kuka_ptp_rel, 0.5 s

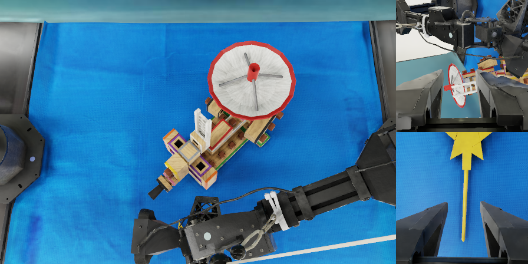R joints 20 33 -14 1 73 22, -168 -7 60, 2 -3 -100, 100 -4 2, 29. L joints -70 -10 14 67 80 -4, -255 174 355, 17 -90 -40, -13 38 -92, 29. Camera -174 -5 791, 30 2 -95, 2 -100 -2

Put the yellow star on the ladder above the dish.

R: PTP_REL {A1 -0.06, A2 -0.04, A3 0.25, A4 0.15, A5 -0.33, A6 -0.01}
R: GRIP(28.3)
L: PTP_REL {A1 -0.03, A2 -0.13, A3 6.46, A4 0.68, A5 -2.67, A6 -5.33}
L: GRIP(28.9)
